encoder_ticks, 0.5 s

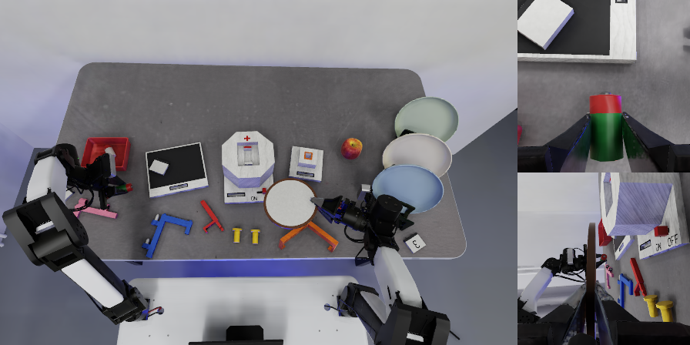R joints -13 65 21 16 -74 61, 263 -191 160, 47 87 -14, -6 -12 -99, 6. L joints 27 113 82 -64 29 103, 345 380 53, 12 -47 -87, -96 -26 1, 24. Camera -1 -6 942, 41 -4 -91, -2 -100 3
1900,2787,2288,2231,1207,2742,6,2357,3339,2985,1323,2382,3223,24

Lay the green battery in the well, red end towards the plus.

1900,2787,2288,2231,1207,2742,0,2305,3276,2935,1382,2388,3088,0
